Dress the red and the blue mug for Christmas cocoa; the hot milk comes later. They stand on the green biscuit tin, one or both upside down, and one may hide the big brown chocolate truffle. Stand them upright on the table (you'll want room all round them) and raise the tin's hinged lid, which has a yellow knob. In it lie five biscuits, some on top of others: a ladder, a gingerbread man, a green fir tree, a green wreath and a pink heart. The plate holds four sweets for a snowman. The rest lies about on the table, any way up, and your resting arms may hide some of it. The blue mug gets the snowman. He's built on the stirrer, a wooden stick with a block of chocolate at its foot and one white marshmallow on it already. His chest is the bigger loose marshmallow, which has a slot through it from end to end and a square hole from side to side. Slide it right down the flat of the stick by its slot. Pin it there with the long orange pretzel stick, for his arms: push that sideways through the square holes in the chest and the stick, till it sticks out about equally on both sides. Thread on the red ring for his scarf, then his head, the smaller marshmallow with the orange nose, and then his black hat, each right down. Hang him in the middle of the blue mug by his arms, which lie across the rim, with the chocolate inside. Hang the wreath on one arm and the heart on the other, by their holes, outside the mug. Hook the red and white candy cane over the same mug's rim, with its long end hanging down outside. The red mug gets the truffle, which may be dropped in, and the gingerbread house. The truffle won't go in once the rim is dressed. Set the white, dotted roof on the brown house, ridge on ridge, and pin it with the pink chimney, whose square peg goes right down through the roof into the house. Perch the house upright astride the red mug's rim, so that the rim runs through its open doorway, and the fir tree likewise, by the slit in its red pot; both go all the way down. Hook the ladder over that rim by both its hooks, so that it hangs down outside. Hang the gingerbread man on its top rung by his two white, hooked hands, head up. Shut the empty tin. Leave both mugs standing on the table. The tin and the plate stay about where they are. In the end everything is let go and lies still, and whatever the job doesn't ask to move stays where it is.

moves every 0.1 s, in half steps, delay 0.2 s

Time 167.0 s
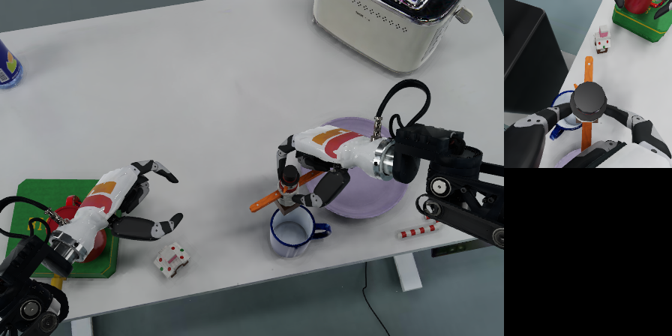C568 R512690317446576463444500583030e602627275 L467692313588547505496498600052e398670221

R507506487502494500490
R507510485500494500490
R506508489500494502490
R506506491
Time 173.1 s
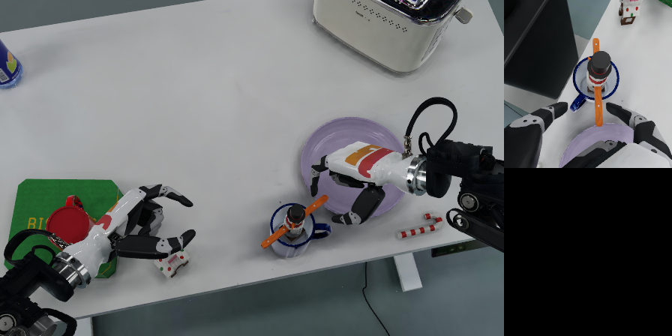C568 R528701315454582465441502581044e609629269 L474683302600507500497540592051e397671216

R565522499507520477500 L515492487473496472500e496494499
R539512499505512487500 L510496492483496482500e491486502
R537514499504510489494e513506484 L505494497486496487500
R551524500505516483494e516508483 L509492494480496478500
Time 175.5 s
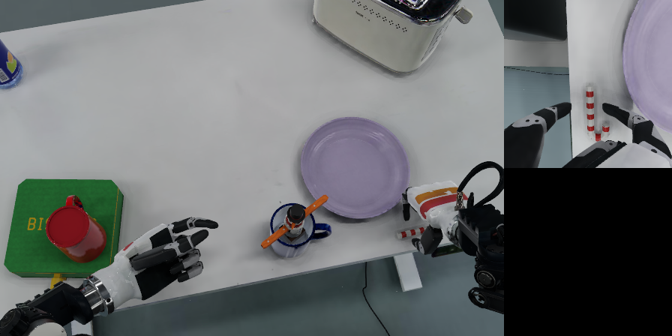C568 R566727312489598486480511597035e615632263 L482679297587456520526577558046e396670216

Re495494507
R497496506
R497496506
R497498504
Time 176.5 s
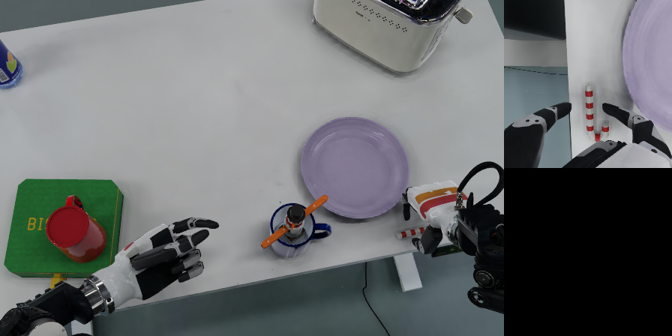C568 R566728313489598486480511597035e614632264 L482679297587456520526577558046e396670216

R500516498
R500528498
R501534494
R501528494
R501520494
R501516496500500498487
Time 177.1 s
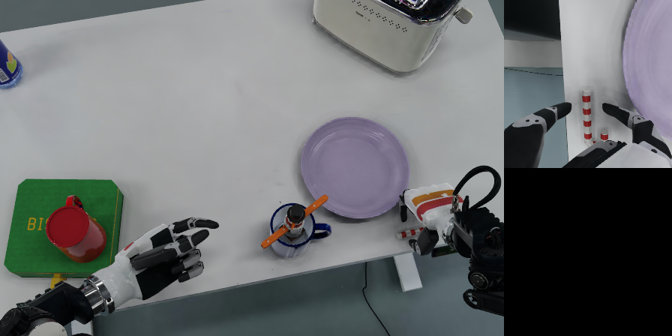C568 R566732313488598487480511597035e613634266 L482679297587456520526577558046e396670216

R501516496500500498487
R501518496
R503514496
R503510496500500500493
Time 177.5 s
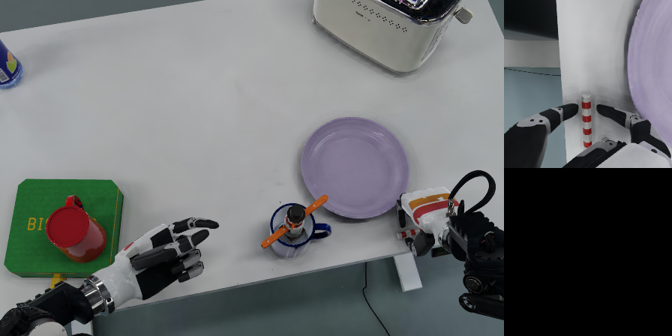C568 R566735313489599487480510597020e612636267 L482679297587456520526577558046e396670216

R503510496500500500493e490496510
R503510494498500500486e489494512
R501506496498500498490
R501504496
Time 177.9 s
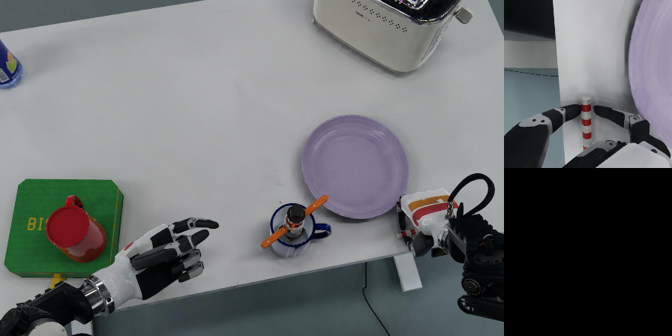C568 R566737313488599488481510598011e611636268 L482679297587456520526577558046e396670216

R501504496
R503504494
R503504494
R503504494
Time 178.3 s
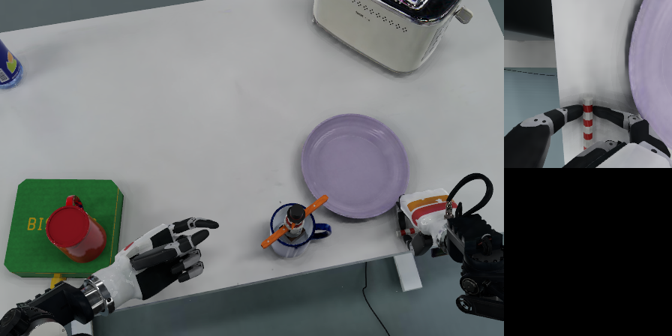C568 R566737313489599488481510598009e610636269 L482679297587456520526577558046e396670216

R503504494
R501504496
R501504496
R503504496
R501502496
R501502496
R503504496
R503504496
R501502496
R501502496
R503494494
R503486493
R505468497
R506452501
R499434504503500505496
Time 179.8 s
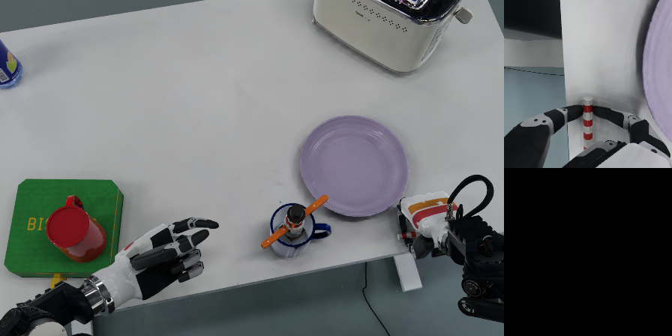C568 R566736311490598486480512597009e611634268 L482679297587456520526577558046e396670216

R493424505502500511496
R491430506502500511496
R478436508502500521496 Le495488505
R460436508500500533496 Le493488505
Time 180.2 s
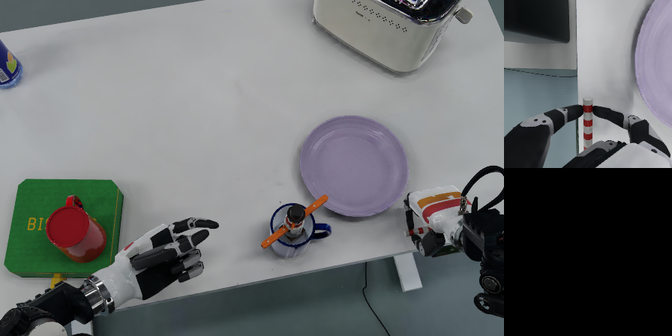C568 R566724310486598485480512597009e615628262 L482679297587456520526577558046e396670216

R472452509501500525496 L497496504
R470454508501500525496
R458448506498500532496
R472460509502500523496
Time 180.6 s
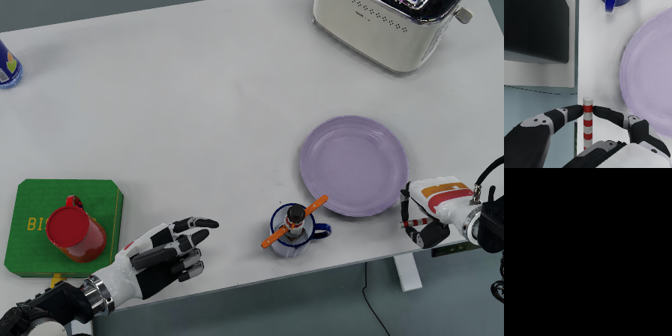C568 R560714310469594484477509597009e618624257 L482679297587456520526577558046e396669217

R474460509502500523496 L504504503488498487495
R460450506499500535496 L507504507478496475495
R453444509499500538496 L508508510473496472500
R455448510499500538496 L510508510473496472500
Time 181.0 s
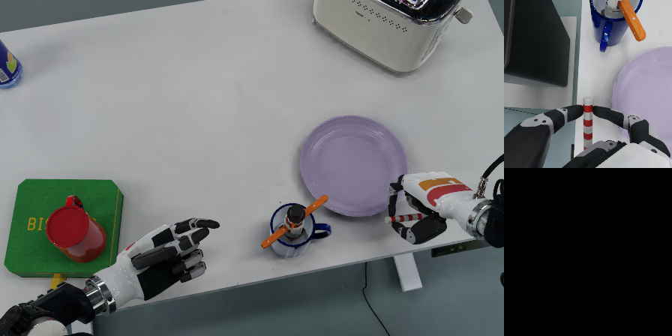C568 R552706310451585482475506597009e619624254 L482679297584452523530579554043e397669217

R454450507499498538496 L510508510475496473500
R456452508499498536496 L511508508475496473500
R452454507499498536496 L510508510475496473500
R452454507499500538496 L510510510475496473500e511514506
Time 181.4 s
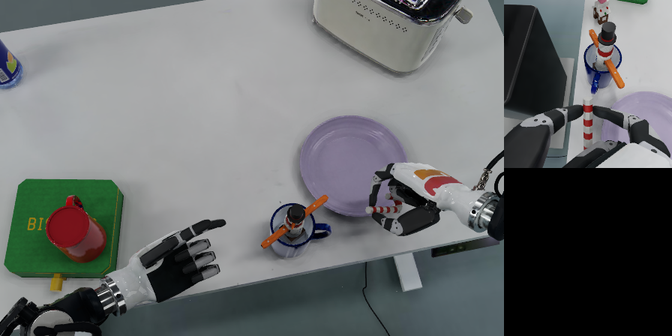C568 R542696311430568479473502596009e620624254 L484681299573442536544580540042e400674217

R452456505499500538496 L510508510474496475500e511510506
R452458505499498538496 L508506510476496475500
R450460505497498538496 L508506510475496473500
R450460505497498538496 L511510508473496472500
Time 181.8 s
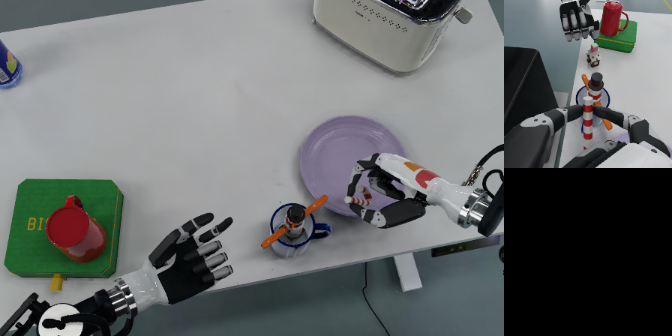C568 R532687311414545477473496596009e618627257 L486682301560437549558577527042e403677218

R449460502499498538496 L510508510474496475494
R451462503499498538496 L511508508474496475494
R451464503497498538496e486556522 L511506508475496473500
R450466505497500538496e484566517 L511508508477496473500
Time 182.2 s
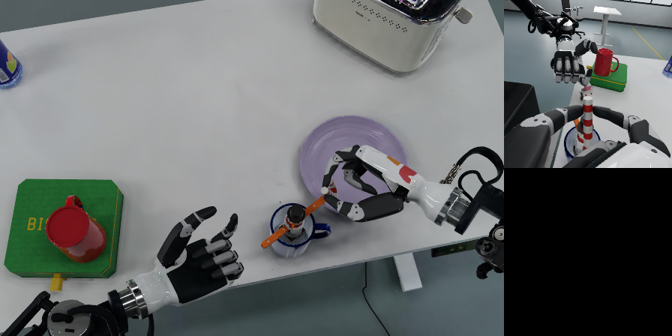C568 R522678312405519475473491596009e615633262 L487684304546437562571568516037e406682217

R451468503496500540496 L510508510475496473500e516514501
R451470501496498540496 L510508510475496473500e516512501
R469482502497498524496 L507506505484498487500
R473486503498500520496e486556499 L505504505486498487500
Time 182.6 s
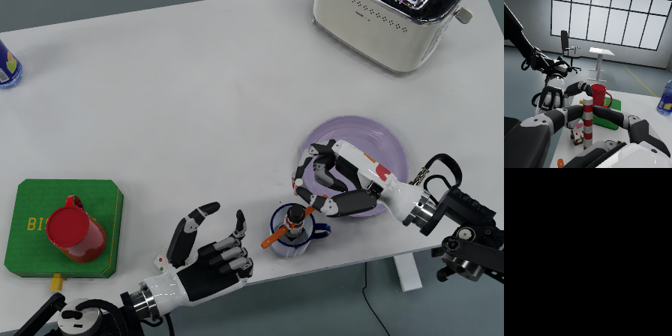C568 R511671312404492474475486596009e612644266 L489685306532442575583555507036e410685217

R471480504499500524496e483568495 L505502507485496485500
R471486502497500524496 L507506505485498485500
R483492503499500514496 L506504503492498490500
R487490504500500512496 L504498509495498493500
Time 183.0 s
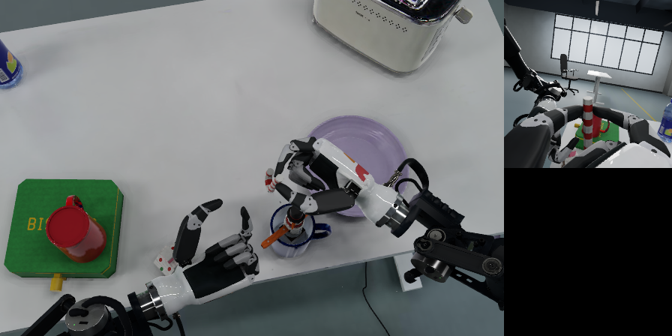C568 R505668312407476473477484596009e607655268 L490686307525447581588547503036e412687217

R487488504499502514496e486546487 L503494515495498495500
R485490503500502512496e487552481 L505492517495500495500
R491494504498502510496 L506492513
R491494504498500508496 L504494511497500495500
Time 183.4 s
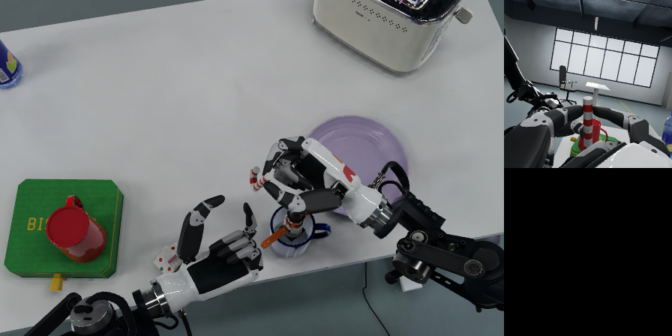C568 R501667312409467473478482596009e604662267 L491685309522450584590543502036e414688218

R491492502500500508496 L504494511
R493492505500500510496e485540483 L504494511496500497500
R493492505500500510496e484546477 L504494511496498497500
R497496506499504506496 L502496509
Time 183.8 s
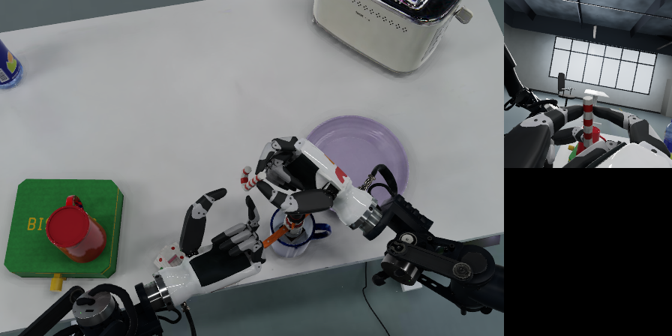C568 R499666312412462473478482596009e601667266 L492684311521451585591541501036e415688219

R499498504 L501498504
R502496502
R502496502
R502496502
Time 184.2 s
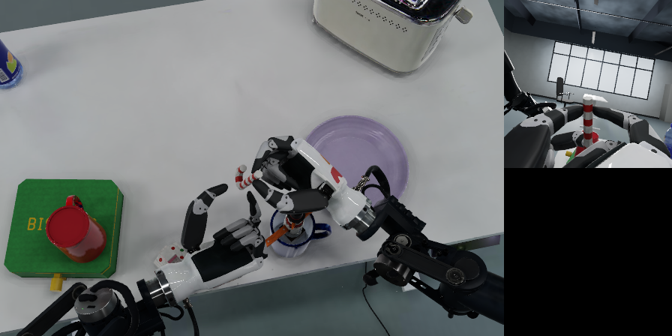C568 R498665312413459473479482596009e599672264 L492684312520452585592540501036e416688220

R502498502
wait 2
L504496509498500498494
L505492515498500498494
L507490518498500498500
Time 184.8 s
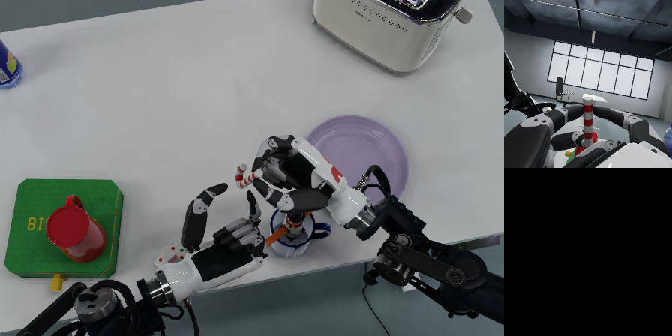C568 R498665312413459474480481596009e599672263 L492684312519452586592539501034e416688221

L505492515
L504494509
L503494507500500498491
L503494507500500498491
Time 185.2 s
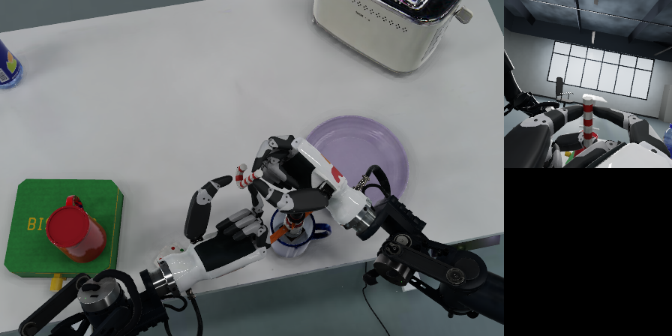C568 R498665312413459474480481596009e599672263 L493682315519453586592538501030e418688223

L502494509
L502494509
L502494509
L501496504500502500492
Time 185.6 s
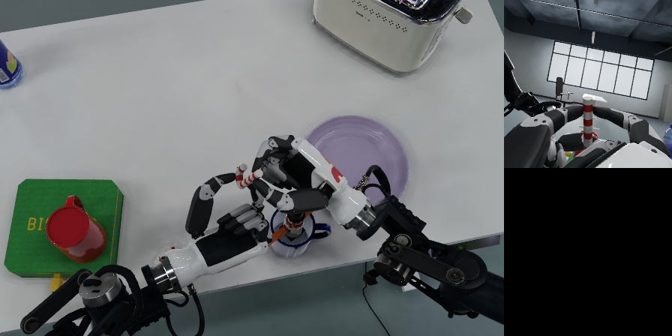C568 R498665312413459474480481596009e599672263 L493681317518453586593538501021e419688225

L502498500500502500492
L500498498500500500485
L500500500500500500489
L500500500500500500494
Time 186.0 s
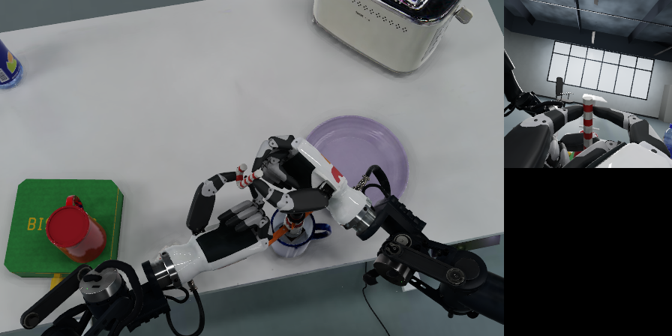C568 R498665312413459474480481596009e599672263 L494681318519453586593538500011e419688226

L500500500500500500494
L500500498500500500495
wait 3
R502500500500500500521
R502500500500500500521
R500500500500500500512
R500500500500500500505
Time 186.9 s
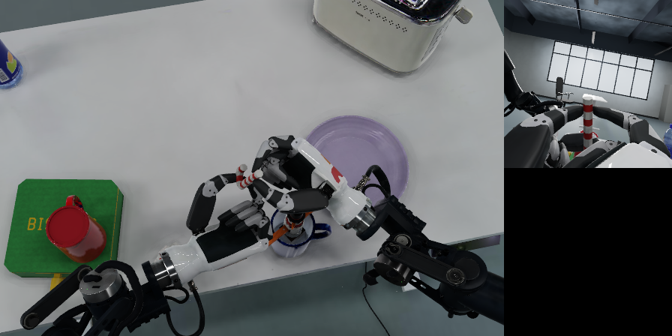C568 R498665312413459474480481596013e599672263 L494681318519453586593538500009e419688226

hold
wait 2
R515502505500500500507
R529504510500500500507
R552508516500500500507
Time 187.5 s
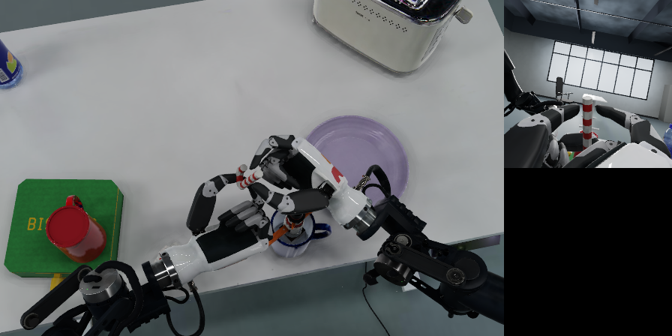C568 R499665312413459473480481596019e600672263 L494681318519453586593538500009e419688226

R566508519500500498505e525508466
R550508516e517518465
R552514514502504490500 L498496510509500508495
R561520512505502483500 L496494520515498517495
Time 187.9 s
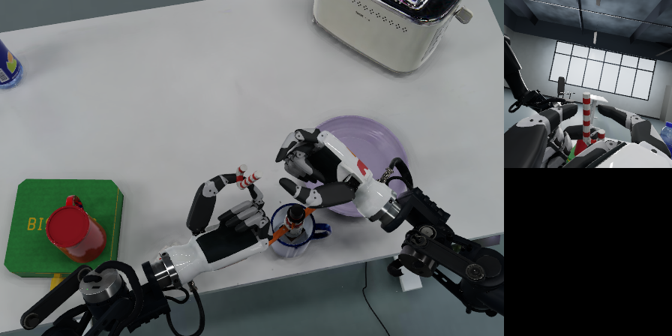C568 R508666315413459473479480596022e604671260 L494681318519453586593538500009e419688226

R568520517506504479500 L495490524517498520495
R566520515509506477500e532484470 L497488524519500518495
R569520513509506475500e529488467 L497488524520500520495
R568522515507506477500 L495490524519498520495
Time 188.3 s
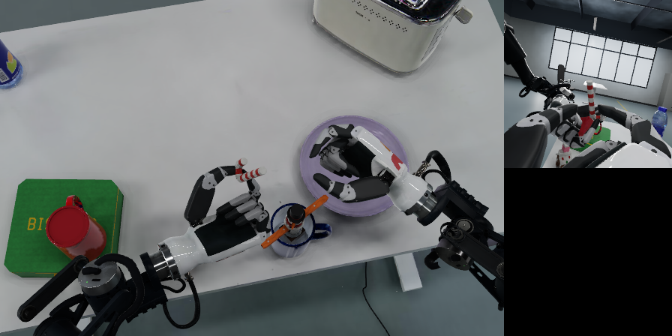C568 R520669318408471473479479595022e610668256 L493680321523447582588547505009e418686229

R567522513509504475500 L496488522519498518495
R569522513509504473500 L496490522519498518495
R567520513509506475500e519484477 L498490522519500518495
R557518511508504479500e512496478 L498490522522500523495
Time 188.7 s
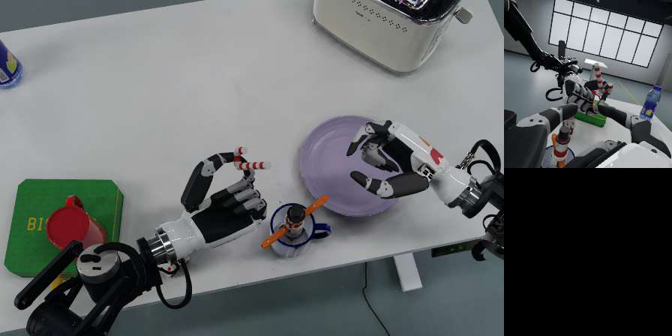C568 R534673320404489475478477595022e615664251 L492678325530440574581557513009e417683233

R551518510505504483500 L497488524526498525495
R545514509505504483500 L495488524530498526495
R543512508505504483500 L495490524530500526495
R539512508505502485500e504502489 L496492522528500526495
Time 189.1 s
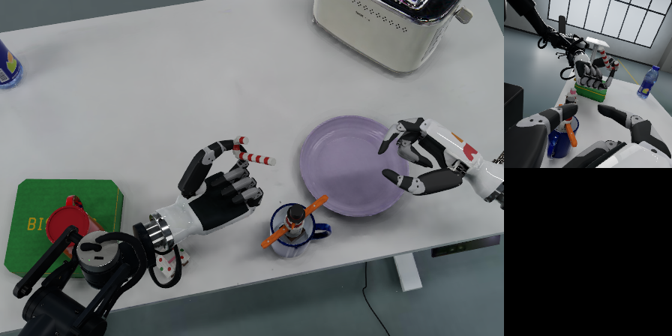C568 R545677323403504478477475594022e618661248 L492677329540435564571567523009e417679238

R535512507505502487500e502508488 L499492518530500526495
R531510508502504490500 L499492516530500526495
R527510505502502490500 L499492516530500526495
R526508505504502491500 L499492514530502526495
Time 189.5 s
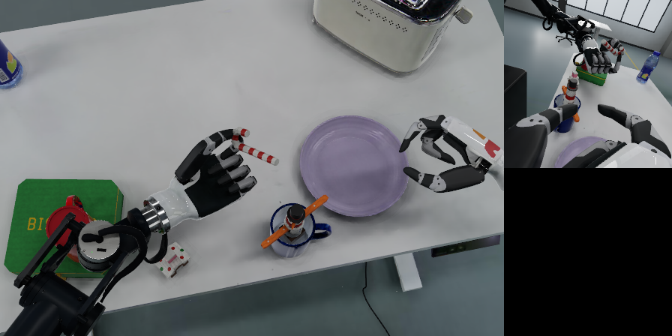C568 R553679324403515480476474594022e619659246 L492676333554432550557573538009e417675242

R524506505504502491500e500508492 L500494512530502524495
R520504504503502493500e498512491 L500494512530502524495
R516506503501502496500 L502494509530502524495
R510508500501500496500 L505494507530502524495
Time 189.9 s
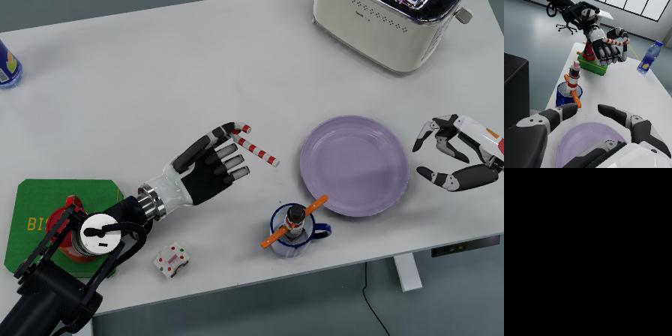C568 R558680325404522482476473593022e620659246 L492676335567434535544573552009e417672245

R510504502501500496500 L505496505530504524495
R508502502 L506496503530504524495
Re495516495 L507496503532504525495
Re493520495 L508500500532504523495
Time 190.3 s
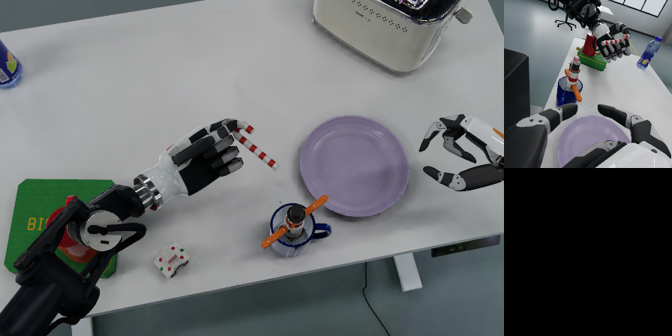C568 R560681326405524483476473593022e620660245 L493676336579442519533567566009e417669247

L508500500530506522495
L511504496528506524495
L511502496530506524495
L512506492530508522495
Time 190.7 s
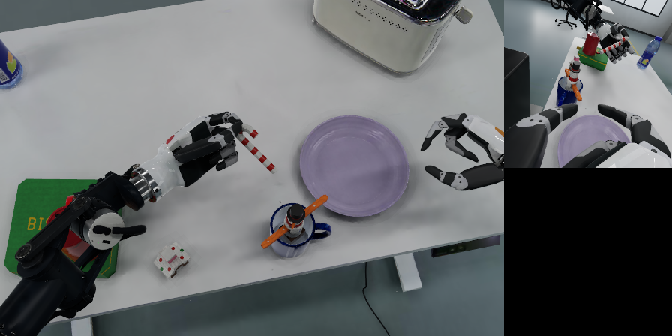C568 R560681326405525482476473593022e619662245 L494677335589454505525556579009e418667249

Re493518497 L512506492530508522495
Re493520495 L514510489530508524495
L514512489530508522495e506502503
L513514486528508522495e506504501
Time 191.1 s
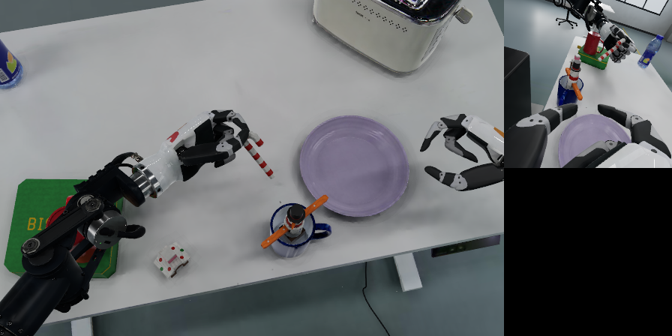C568 R560681326405525482476473593022e619663244 L497679333595470491521542588009e418665251

L514520482526510521495
L514524480528510524495
Re493518497 L512524482530510524495
Re491520496 L512528478528510524495
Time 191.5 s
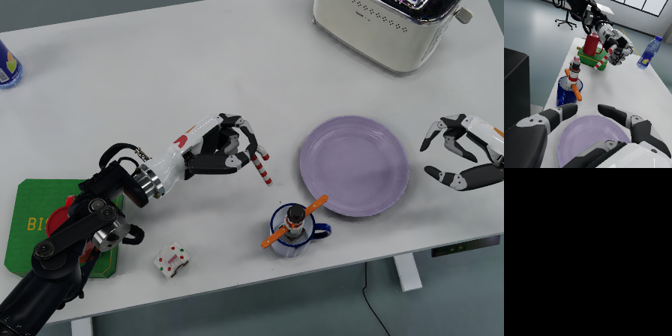C568 R560681326405525482476473593022e618664244 L499683330598490481521526594009e419665251

L511532476528510524495
L512536472528512524495
L512538470528512524495
L510538469524510521495
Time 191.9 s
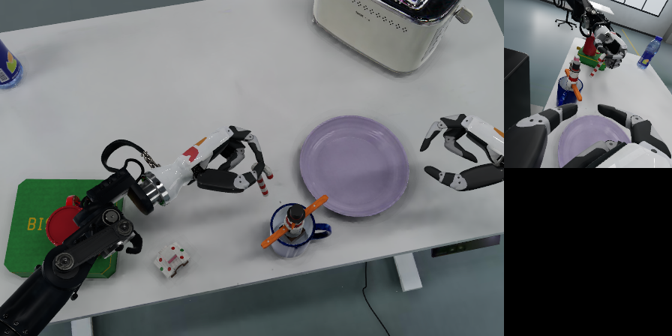C568 R560681326405525482476473593022e617666244 L502691325596513473525511596009e418664252

L509534473521510518495
L506530479517508516495
Re492514498 L507522485513504509495
Re492516498 L506520489507502505495
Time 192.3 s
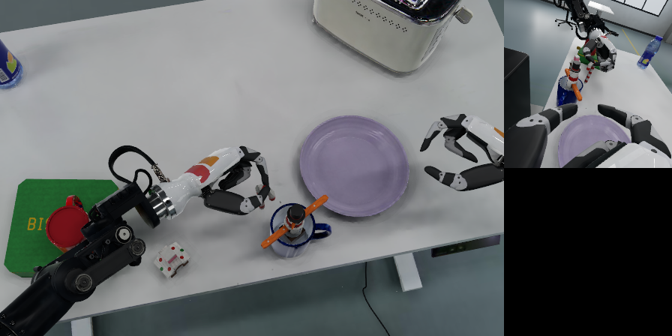C568 R560681326405525482476473593022e617666244 L503699319590532470532499595009e418664251

L506520491503502505495
L508514491504504503495
L505510493e505514495
L505510495504502503495e503514494
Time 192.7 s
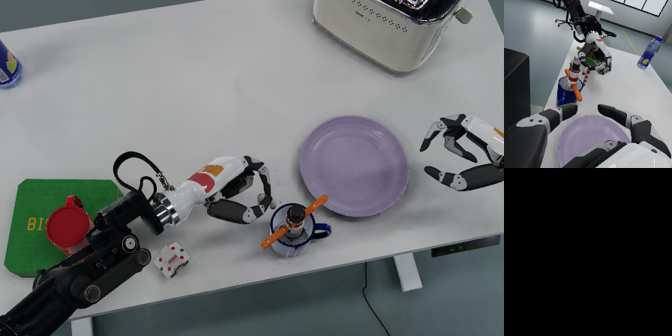C568 R560681326405525482476473593022e616668243 L504703317588538470534496594009e418665251

L505514495
L505512497502500502495
L505510497504500503495
L503506496
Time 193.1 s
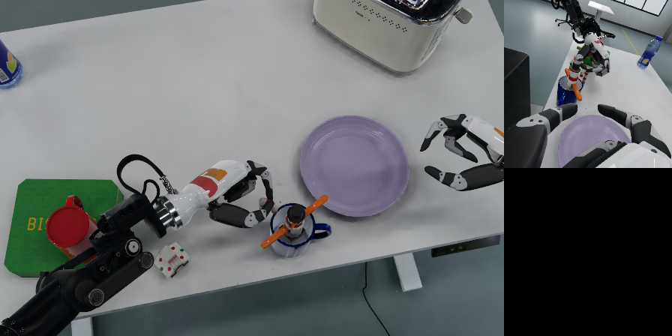C568 R560681326405525482476473593022e616668243 L505705316587540470535495594009e419667250

L503502496
hold
hold
hold
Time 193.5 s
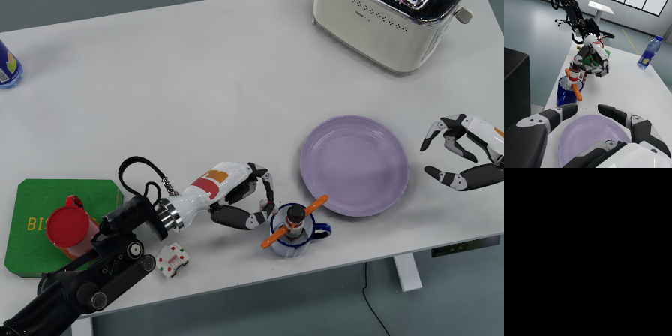C568 R560681326405525482476473593023e616668243 L505706316586541471535494594009e419667250

L504504499
L507506497502496500495
L511504494
L516502489
L509500494
L505500495
